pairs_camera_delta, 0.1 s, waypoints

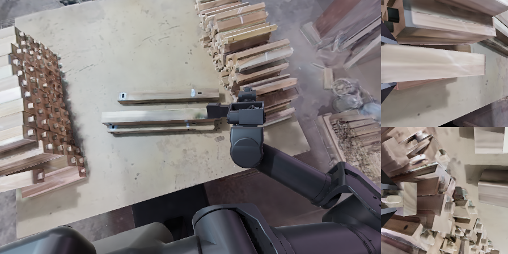R 224 -128 636, 33 -49 81, -18 -87 -45, 22. L -697 207 529, 64 -4 77, 23 96 -14, 45. Camera 725, 1 -25 -97

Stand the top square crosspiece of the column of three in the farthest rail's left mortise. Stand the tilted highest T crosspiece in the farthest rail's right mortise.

R: position x=-8 y=-1 z=-9 rotation rx=-1.4 ry=-1.7 rz=+0.4 grip=-22 | L: position x=+11 y=+2 z=-8 rotation rx=+5.5 ry=-1.7 rz=+6.2 grip=-45
